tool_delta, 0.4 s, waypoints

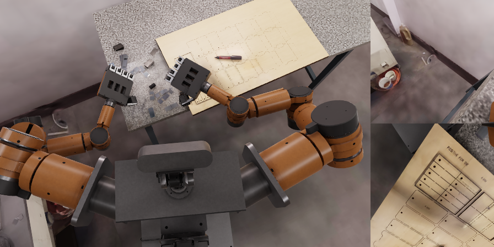R -37 1157 548, 2 99 13, 35 11 -93, 48, tips -96 -75 148, -102 -123 151, -78 -140 150, -37 -90 44, -19 -109 35. L -328 1244 592, -34 92 21, -29 -31 91, 43, tips -93 78 145, -98 119 151, -74 136 149, -37 90 43, -19 109 34. Camera 1264, -1 95 31, 100 1 0

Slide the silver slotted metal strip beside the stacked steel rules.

R500500500500500500499m500500500r500500500l500500500 L501510504500500501499t500500499i500500500m500500499r500500500l500500500
